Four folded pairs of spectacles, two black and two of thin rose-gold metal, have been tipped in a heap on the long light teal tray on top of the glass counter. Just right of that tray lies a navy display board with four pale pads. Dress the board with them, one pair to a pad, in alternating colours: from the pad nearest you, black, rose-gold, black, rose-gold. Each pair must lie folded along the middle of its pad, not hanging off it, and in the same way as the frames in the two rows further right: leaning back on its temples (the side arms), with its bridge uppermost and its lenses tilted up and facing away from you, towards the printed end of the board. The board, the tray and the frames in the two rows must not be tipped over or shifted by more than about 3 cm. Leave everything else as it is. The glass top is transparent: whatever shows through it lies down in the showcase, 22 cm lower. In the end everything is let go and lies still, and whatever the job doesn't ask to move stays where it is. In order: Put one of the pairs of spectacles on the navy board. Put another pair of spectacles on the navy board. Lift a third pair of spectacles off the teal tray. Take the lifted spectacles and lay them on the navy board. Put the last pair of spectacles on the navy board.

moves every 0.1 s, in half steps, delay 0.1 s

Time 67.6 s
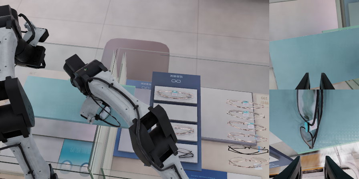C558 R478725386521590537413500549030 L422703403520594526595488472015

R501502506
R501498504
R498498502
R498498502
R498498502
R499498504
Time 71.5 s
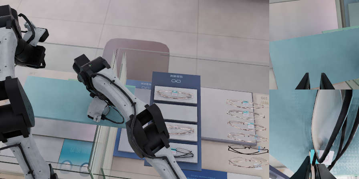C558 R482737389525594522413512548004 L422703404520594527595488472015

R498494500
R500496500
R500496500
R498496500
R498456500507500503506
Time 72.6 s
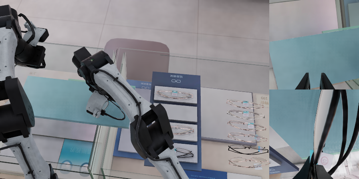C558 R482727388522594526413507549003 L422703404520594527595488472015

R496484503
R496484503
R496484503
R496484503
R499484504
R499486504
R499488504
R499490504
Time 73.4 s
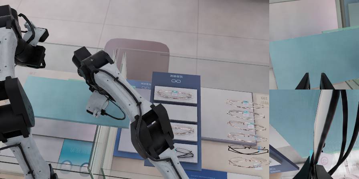C558 R482726389522594527413506549003 L422703404520594527595488472015

R501492504
R501494504
hold
hold
hold
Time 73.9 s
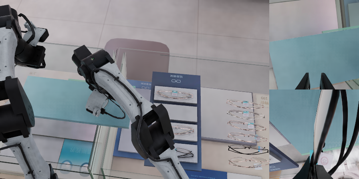C558 R482724389521594528413505549003 L422703404520594527595488472015

hold
R500504500
R500504500
R500504500
R500506498
R500506498
R502506498
R502506500498504500500
R504506499498508502500
R503506504501512504500
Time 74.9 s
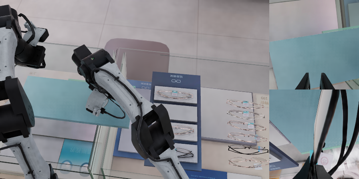C558 R482723389521593529413504550003 L422703404520594527595488472015

R505510503501516506500
R507510505503522510500
R511512505502528512500
R517510504502534514500
R517502504505538518500
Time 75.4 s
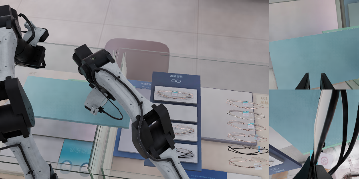C558 R483725391521593529420499560003 L422703404520594527595488472015

R516500502505542522500
R516494502505546523500
R516494502506550525500
R517496504506554527500
R518498501506556529500
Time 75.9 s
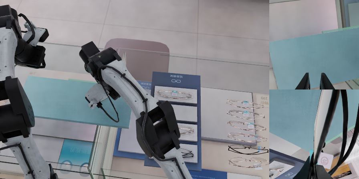C558 R486724393518594530440486579003 L422703404520594527595488472015

R520498501506560529500
R522496499506562531500
R522498501507566533500
R524498499505568536500
R524498499505570538500
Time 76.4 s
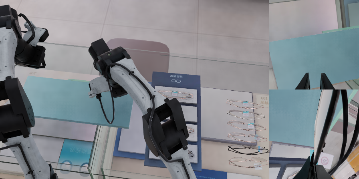C558 R491724395514594531477472593003 L422703404520594527595488472015

R526498496505572538500
R525498494506574540500
R525500494504576540500
R525500494504578542500
R527502494502578542500
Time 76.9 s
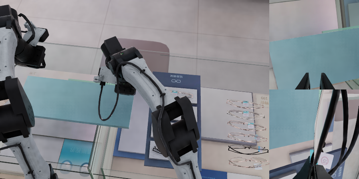C558 R497723396508594533526466590003 L422703404520594527595488472015

R527502490502580544500
R529500490502580544500
R529500488502580546500
R528502486501580546500
R528504484499580547500
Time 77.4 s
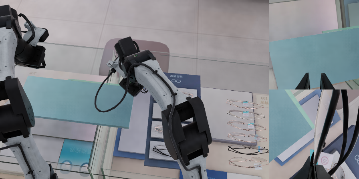C558 R503723396502593536573474564003 L422703404520594527595488472015

R528504484499580547500
R528504482499580549500
R528504482499580549500
R527504480497578549500
R527506480497576549500
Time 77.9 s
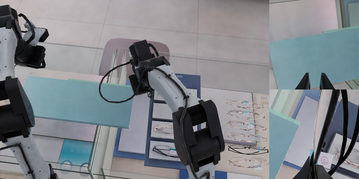C558 R510723395495592539598497520003 L422703404520594527595488472015

R527508478495576549500
R527508476495574547500
R525508476495572547500
R525508474495570547500
R525510474495568547500
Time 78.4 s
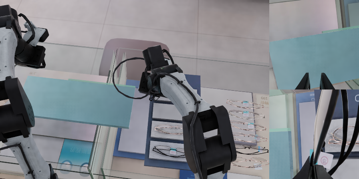C558 R516724392490589544594523475003 L422703404520594527595488472015

R524510472493566548500
R522510473492564546500
R522510473492562546500
R520510473494560543500
R518512473492556544500
